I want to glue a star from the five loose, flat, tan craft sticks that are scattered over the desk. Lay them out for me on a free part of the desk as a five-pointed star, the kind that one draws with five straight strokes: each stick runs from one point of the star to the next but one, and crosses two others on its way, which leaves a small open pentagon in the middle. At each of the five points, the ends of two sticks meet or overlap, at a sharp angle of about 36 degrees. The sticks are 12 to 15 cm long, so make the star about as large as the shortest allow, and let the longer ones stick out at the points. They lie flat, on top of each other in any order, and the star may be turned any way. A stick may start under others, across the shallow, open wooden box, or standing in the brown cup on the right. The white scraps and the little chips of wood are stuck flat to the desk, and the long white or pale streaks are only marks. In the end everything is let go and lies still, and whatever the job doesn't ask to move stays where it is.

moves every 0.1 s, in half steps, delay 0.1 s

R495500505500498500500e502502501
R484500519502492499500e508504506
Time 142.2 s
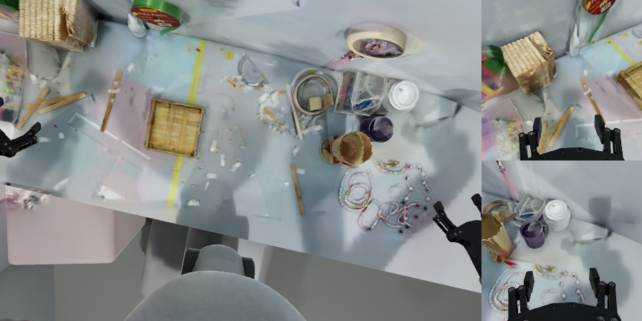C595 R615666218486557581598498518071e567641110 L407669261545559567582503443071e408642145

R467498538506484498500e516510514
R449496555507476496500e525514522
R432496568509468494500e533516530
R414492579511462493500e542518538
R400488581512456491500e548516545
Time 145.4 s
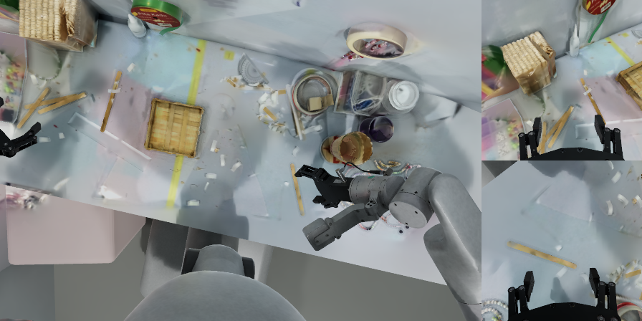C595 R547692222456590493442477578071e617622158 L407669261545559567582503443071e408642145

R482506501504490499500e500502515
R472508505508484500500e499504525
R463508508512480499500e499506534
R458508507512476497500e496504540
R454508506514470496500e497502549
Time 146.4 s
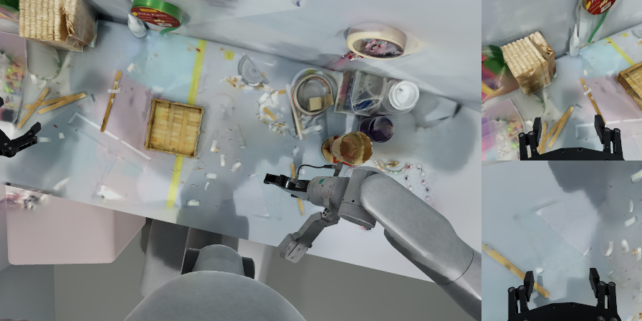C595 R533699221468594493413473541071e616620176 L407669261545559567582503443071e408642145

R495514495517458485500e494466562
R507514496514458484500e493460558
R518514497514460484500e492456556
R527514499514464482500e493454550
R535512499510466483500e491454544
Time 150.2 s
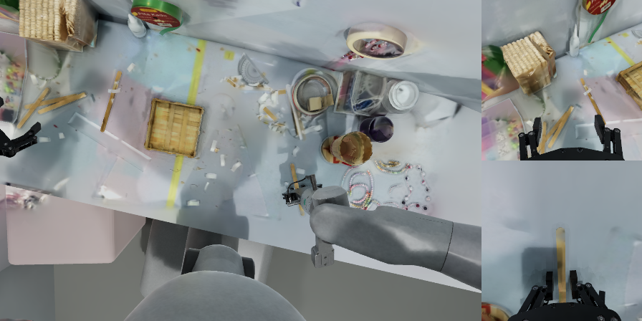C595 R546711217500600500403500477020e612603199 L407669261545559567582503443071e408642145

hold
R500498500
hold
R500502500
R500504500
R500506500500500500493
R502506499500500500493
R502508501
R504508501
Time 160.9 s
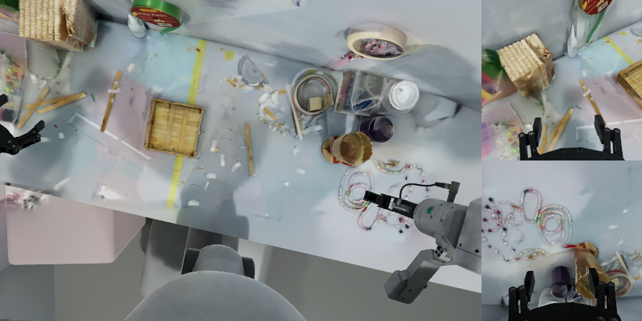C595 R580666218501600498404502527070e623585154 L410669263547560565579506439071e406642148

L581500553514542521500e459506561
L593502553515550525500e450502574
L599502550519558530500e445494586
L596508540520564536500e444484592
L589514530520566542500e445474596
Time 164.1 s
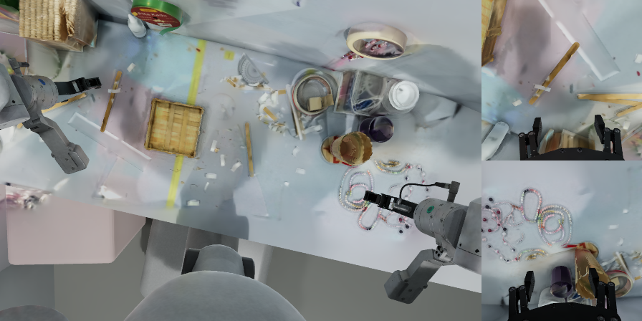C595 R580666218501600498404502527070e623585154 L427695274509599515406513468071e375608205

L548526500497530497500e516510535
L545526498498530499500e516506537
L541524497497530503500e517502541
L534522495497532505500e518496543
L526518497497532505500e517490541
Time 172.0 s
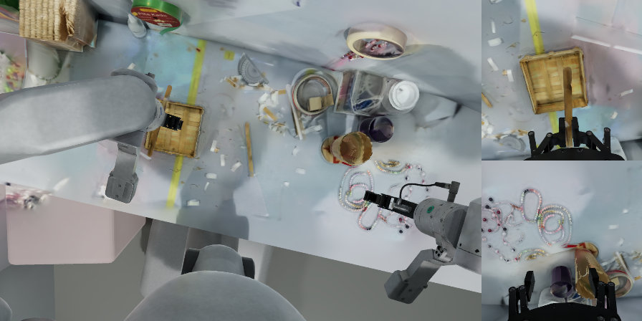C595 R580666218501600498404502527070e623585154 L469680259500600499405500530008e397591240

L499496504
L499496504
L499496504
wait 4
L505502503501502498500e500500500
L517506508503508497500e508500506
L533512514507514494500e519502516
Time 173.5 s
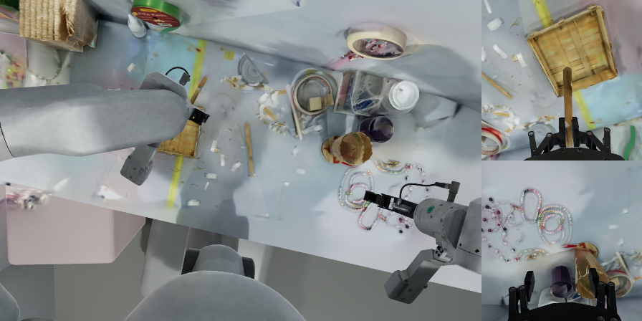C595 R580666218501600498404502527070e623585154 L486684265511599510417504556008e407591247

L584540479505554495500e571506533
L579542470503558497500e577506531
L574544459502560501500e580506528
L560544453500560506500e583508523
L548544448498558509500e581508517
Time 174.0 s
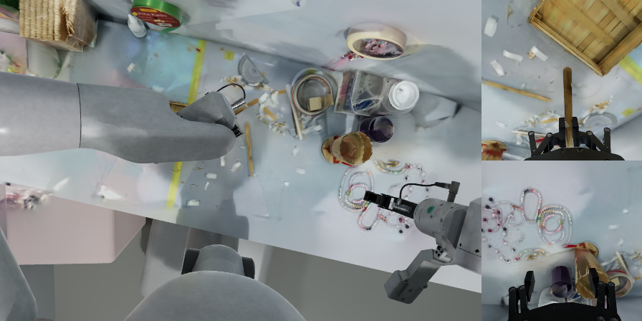C595 R580666218501600498404502527070e623585154 L506694260519598507456502590008e425592255

L534544449499554511500e578508512
L522542451500552515500e577508508
L513540457500548516500e571508503
L507534463500542516500e565508501
L500528471500534516500e555506497
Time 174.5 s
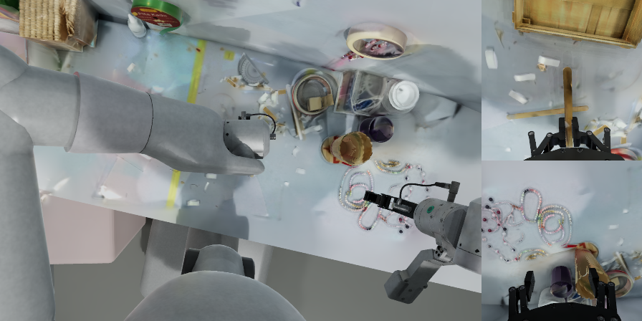C595 R580666218501600498404502527070e623585154 L513703249509600500503500600008e444593257

L498522478500526515500e545504496
L498516484501518510500e532504497
L497510490500512506500e518504497
L498506492e508502498
L499504496
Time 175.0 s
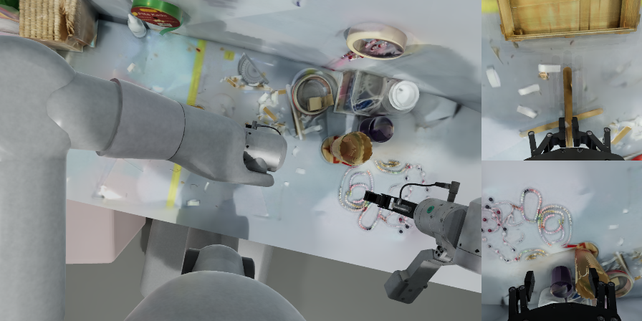C595 R580666218501600498404502527070e623585154 L513707246500600500521500598008e452594257

L499504496
L499504496
L498504494
L499502496
hold
hold
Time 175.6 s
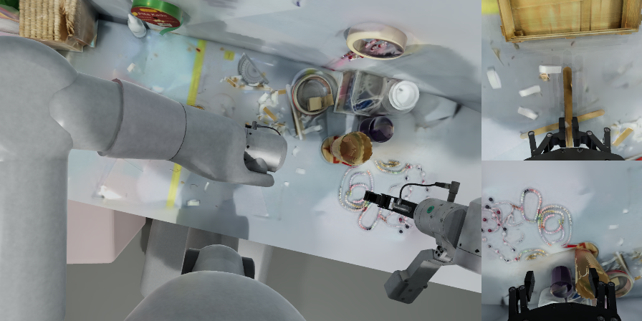C595 R580666218501600498404502527070e623585154 L513708245500600500522500598008e453595256

L504512501
L511522501500498500500
L506516500
L502508499
L501506502
L501504502502500499513e506494500
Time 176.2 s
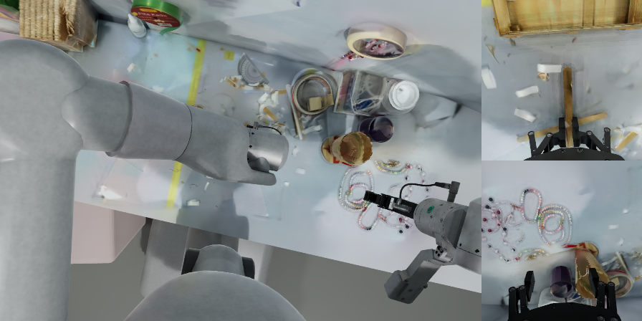C595 R580666218501600498404502527070e623585154 L514711245500600499521501598008e455597256

L501502502502500499513e506492500
L499498504502500499509
hold
hold
hold
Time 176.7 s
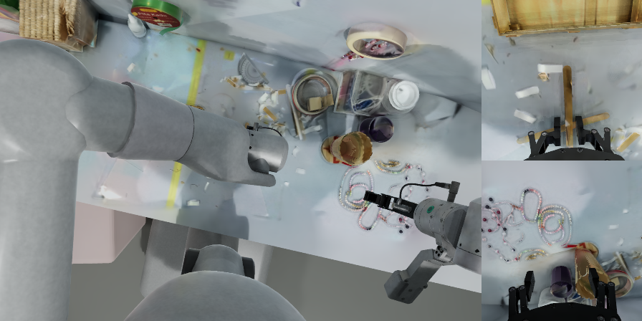C595 R580666218501600498404502527070e623585154 L514711245500600500521500598020e455596256

hold
L499486502
L500472500
L485460506
L470454512
L438446523e446430500
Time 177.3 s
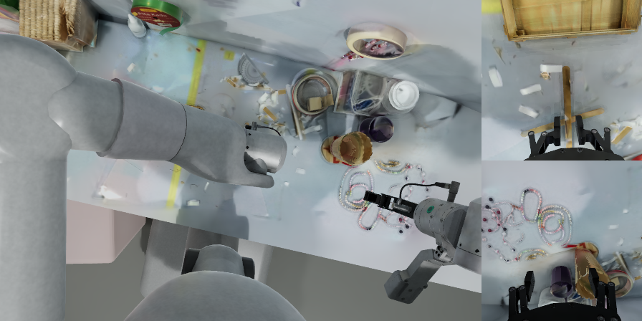C595 R580666218501600498404502527070e623585154 L512706246500600500521500598020e451591256

L417440529e430416494
L404438536
L406438534
L407438532
L408438533
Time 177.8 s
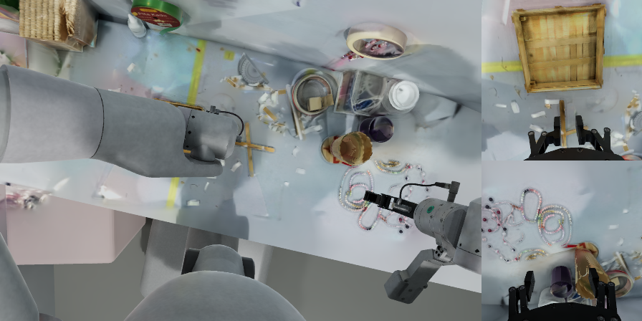C595 R580666218501600498404502527070e623585154 L490691252500600500521500598020e432573253

L408438533
L408438533e396468445
L407438532e392480438
L410438529
L449462520
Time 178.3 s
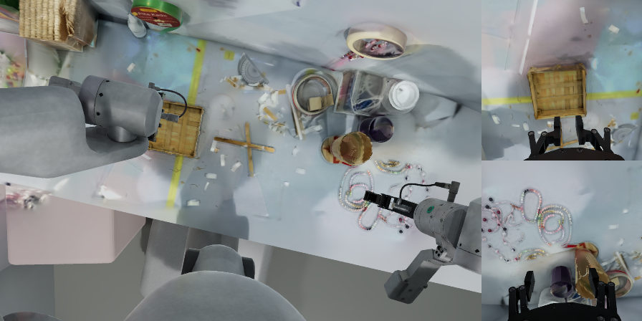C595 R580666218501600498404502527070e623585154 L466675260500600500521500598020e409563241

L486486510e482502486
Le494508500
hold
hold
hold
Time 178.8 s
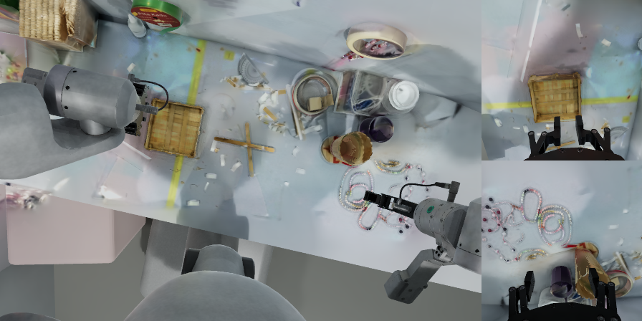C595 R580666218501600498404502527070e623585154 L462672262500600501520499598020e403562236

L499508504498498499500e497510503
L497524519498490494500e483534507
L489548542499476488500e467564507
L465574553499464488500e452588500
L428596555498454492500e445602488
L389610543495448497500e443600472
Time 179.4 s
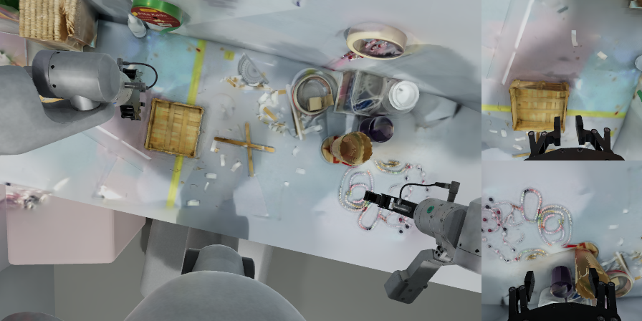C595 R580666218501600498404502527070e623585154 L457683271507600501502499600020e396574236

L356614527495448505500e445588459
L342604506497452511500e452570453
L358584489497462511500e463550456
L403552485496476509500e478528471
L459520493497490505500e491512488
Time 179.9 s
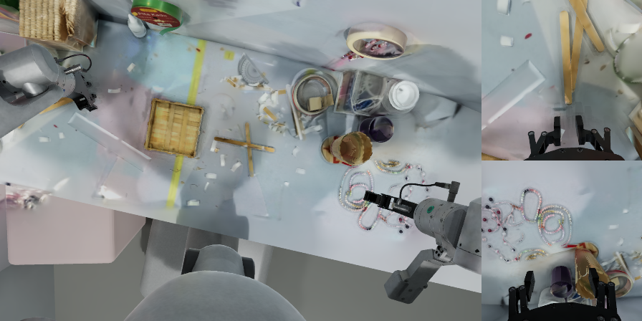C595 R580666218501600498404502527070e623585154 L424707275502600500463500593020e385592228

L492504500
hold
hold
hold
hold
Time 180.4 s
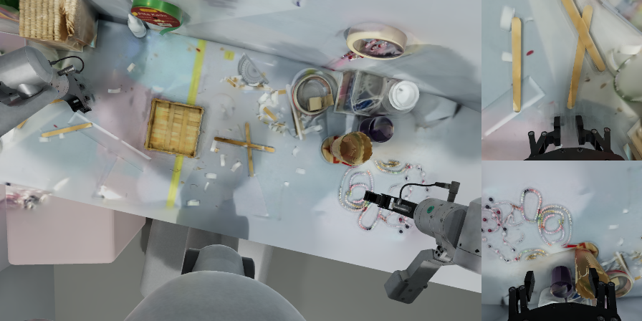C595 R580666218501600498404502527070e623585154 L421709274500600500461501592020e384594226

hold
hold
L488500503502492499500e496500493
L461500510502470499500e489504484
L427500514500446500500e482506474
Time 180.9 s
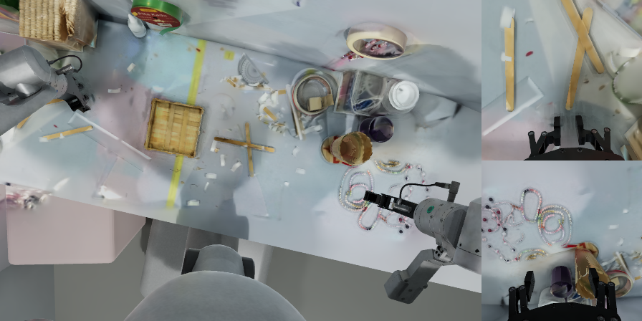C595 R580666218501600498404502527070e623585154 L419709275501600500456500590020e383594226

L406500511500438500500e481506468
L408500504501442502500e481504468
L436500501501460502500e488504478
L473500499500486500500e495502491
L494500500
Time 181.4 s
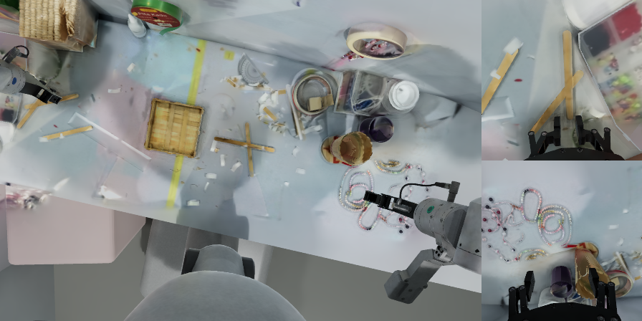C595 R580666218501600498404502527070e623585154 L401709277500600500422500563020e380595219

hold
hold
hold
L500504500
L500506500
L499510498
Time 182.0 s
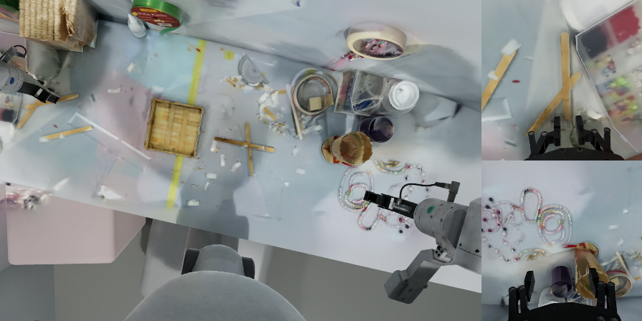C595 R580666218501600498404502527070e623585154 L401709277500600500422500562020e380595219

L500510500
L500510500
L500508500
L499506498
L499504498
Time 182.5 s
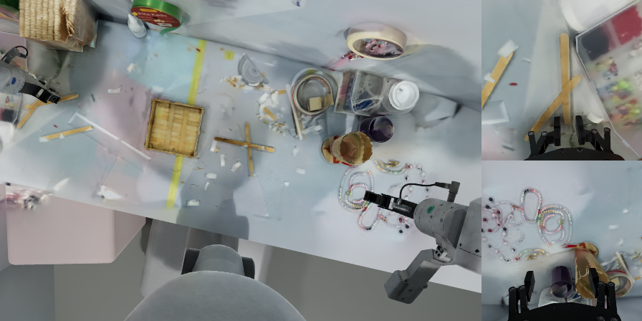C595 R580666218501600498404502527070e623585154 L401711277500600500422500562020e380596220

hold
L502504499
L502504499
hold
L500502500
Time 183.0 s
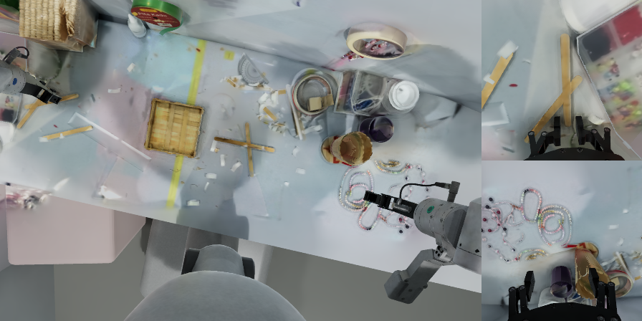C595 R580666218501600498404502527070e623585154 L401711277500600500422500562020e380596220

L500504500
L500504500
L500504500
L500504500e505494509
L500506500e505494509
L500500500
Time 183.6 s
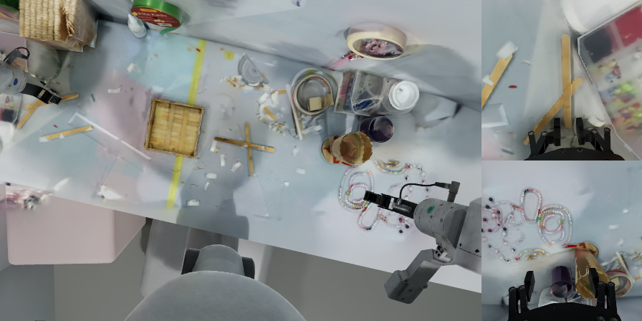C595 R580666218501600498404502527070e623585154 L401712277500600500422500562020e381595221

hold
L500498500
hold
L500502500
L500504500
L500504500500500500495
L500506500500500500495
L499508498500500500495
L503508497
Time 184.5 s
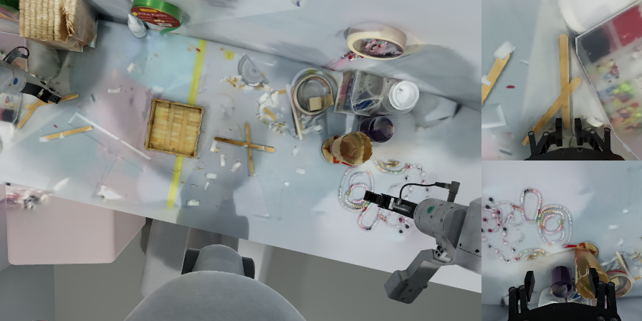C595 R580666218501600498404502527070e623585154 L400712277500600500422500562015e381595222

L503506497
L503506495
L503504495
L503504495
L503504495
L503504495
L503504495
L503504495
L503506495
L503506495
L503506495498500499496
L503506495498500499495
L503506495
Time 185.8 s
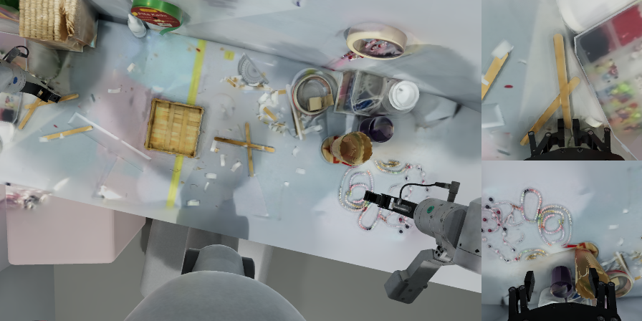C595 R580666218501600498404502527070e623585154 L400713278500600501421500562010e381595222

L504504493
L506504492
L506504492
L504488493
L504472493
L518456497
L537452498
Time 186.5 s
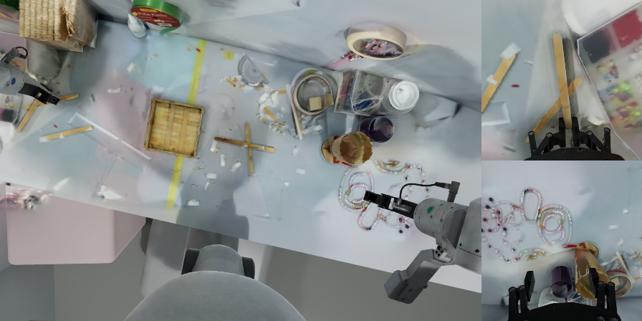C595 R580666218501600498404502527070e623585154 L401709276500600499421501562008e380594221

L569444494504498499500
L588438488504494499500
L600436487501496498500
L598438488502496499500
L598438488502496499500
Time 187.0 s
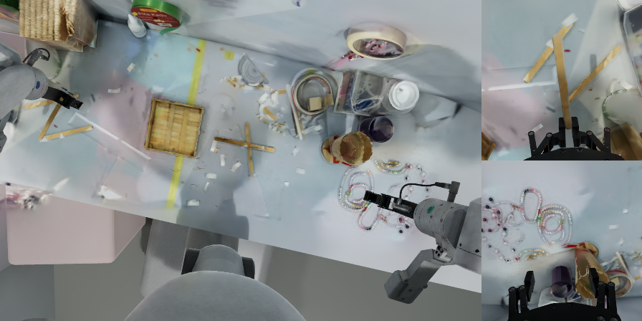C595 R580666218501600498404502527070e623585154 L420695272500600499418500558008e380592219

L598436488502496499500e522468534
L599436490504496499500e528454542
L595434491504496501500
L594436489502496501500
L594438487502496501500
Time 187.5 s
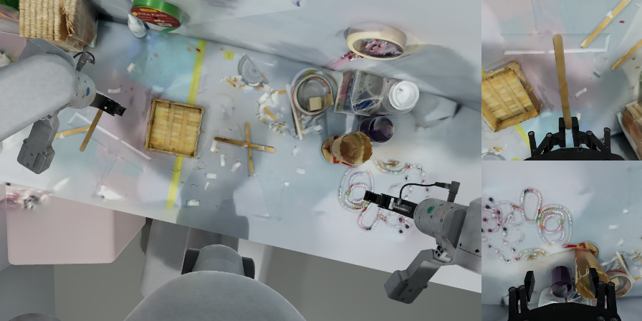C595 R580666218501600498404502527070e623585154 L445680267501600499414501552008e385585227

L555462495
L515486502
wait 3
L503502503e503500503
L515510508e517500518
L532522512499500502500e537500538
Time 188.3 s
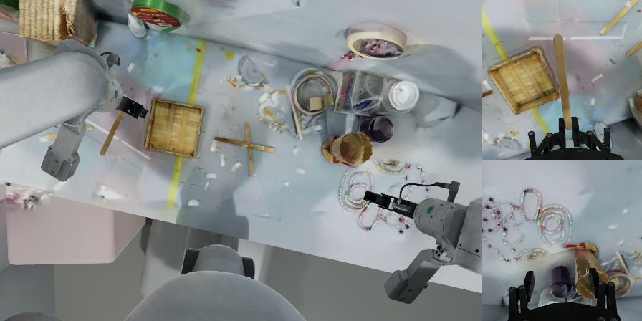C595 R580666218501600498404502527070e623585154 L455674267500600500414500551008e392580234

L549536514500500506500e558504555
L568546513500500506500e577510564
L585556508499500504500e593518566
L600564502e605526565
L615570487e615536558
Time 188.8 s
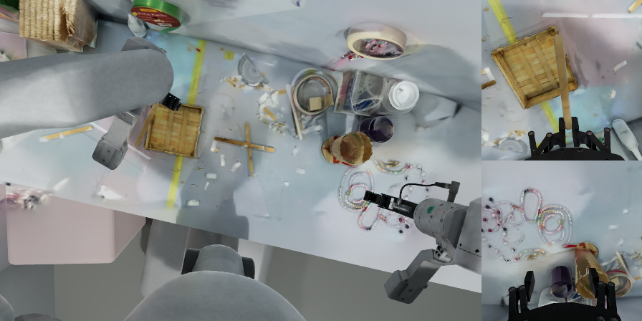C595 R580666218501600498404502527070e623585154 L471685270496600501413496549008e410582247

L623572473e621544548
L628570459e622550535
L625564449499502496500e615552520
L616556446e602548510
L599544446498502494500e585542502
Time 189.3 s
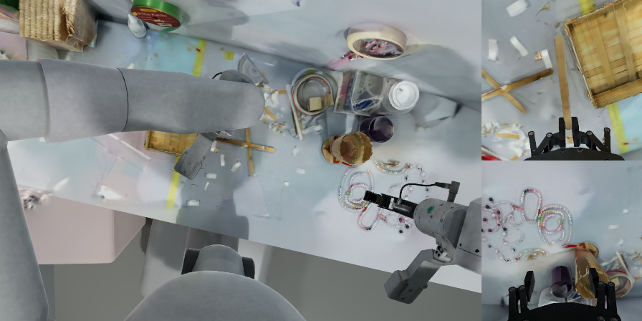C595 R580666218501600498404502527070e623585154 L502701262497600501413497549008e438592257

L577532454e564532497
L545518469e538520496
L521508484e516510498
L505502496
hold
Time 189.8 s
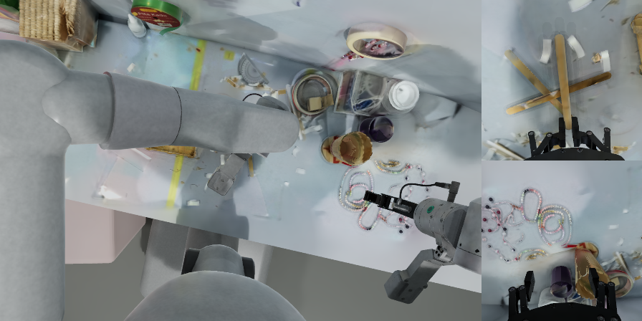C595 R580666218501600498404502527070e623585154 L515707255499600500414499550008e450598257

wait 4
L496510501499504498500
L491522505499508498500
L488518503
L492510500
L496508501
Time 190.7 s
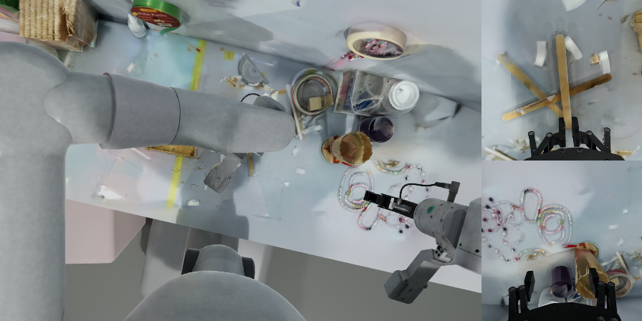C595 R580666218501600498404502527070e623585154 L515710255500600500415500553008e450599256

L496506501500500500513
L498502501500500500513e494512500
L498502501500500500509e494510500
hold
hold
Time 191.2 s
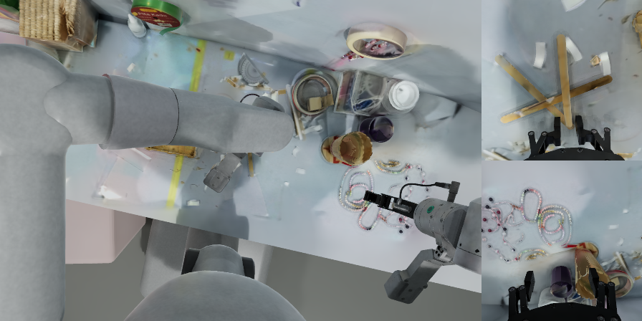C595 R580666218501600498404502527070e623585154 L515711255500600500415500553020e449601256

hold
hold
L498484501
L500470500
L492448502
L480432501
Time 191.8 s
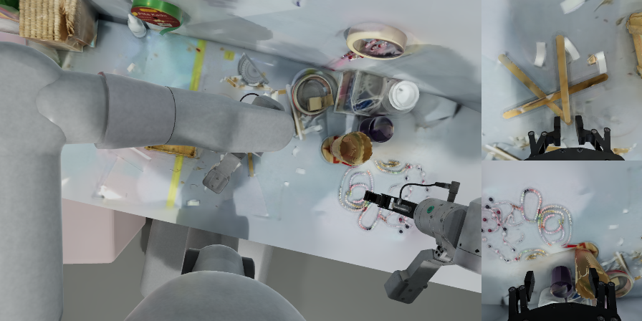C595 R580666218501600498404502527070e623585154 L514707255500600500415500553020e447598257

L453432502500484500500
L432440502500466500500
L421446501500462500500
L423446500502462499500
L425444500502462499500
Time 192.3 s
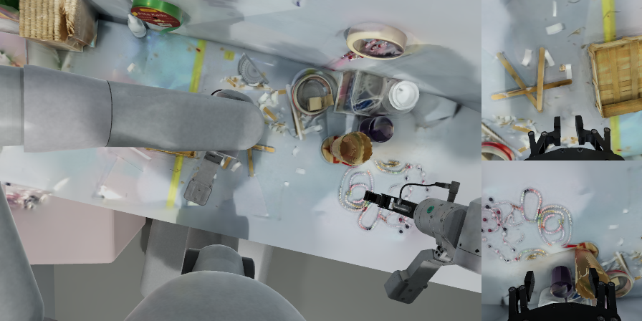C595 R580666218501600498404502527070e623585154 L499691254500600500405500532020e430588255

L425444500500462500500e421448470
L424444502500462500500e424444463
L422444505502462499500
L453468502502478499500
L485490500
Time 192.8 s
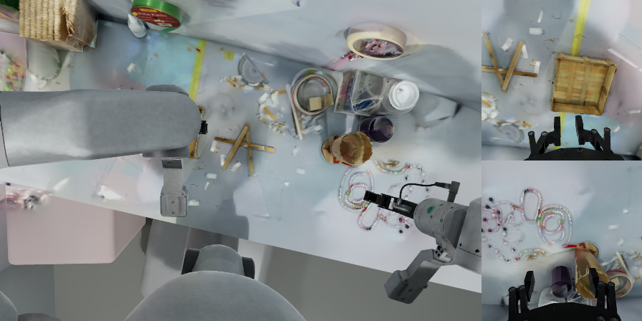C595 R580666218501600498404502527070e623585154 L480678254500600500400500499020e411578248

hold
hold
hold
L502504499498494499500e496508499
L505514496493476489500e477526492
L509528494484450478500e451550478
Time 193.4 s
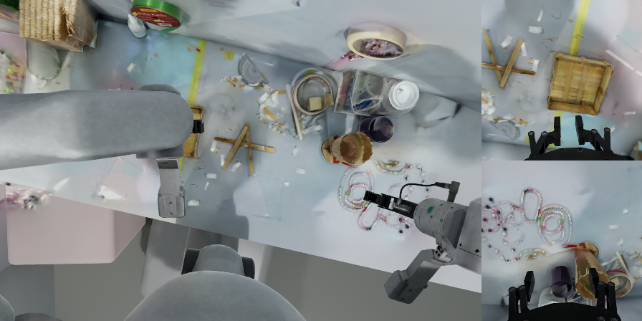C595 R580666218501600498404502527070e623585154 L480678254502600499400502494020e407579245

L498542501478426473500e429570461
L471554516479408475500e418578442
L432568525479396483500e412574420
L383580528480388495500e413560401
L333586518483388507500e420540389
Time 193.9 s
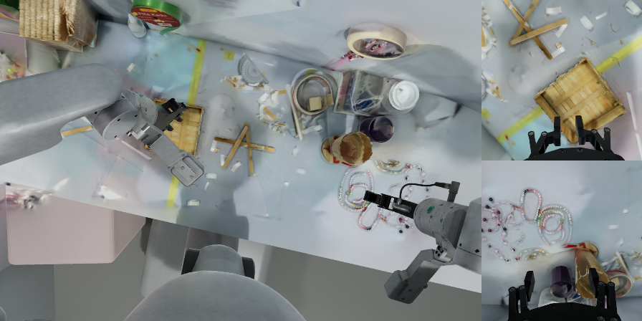C595 R580666218501600498404502527070e623585154 L471690259525597495436513424020e389594232

L294584498487394520500e432516386
L278572475488406530500e446496394
L291552457490424532500e461484411
L330532455493444527500e475478432
L393516465495468518500e487484460
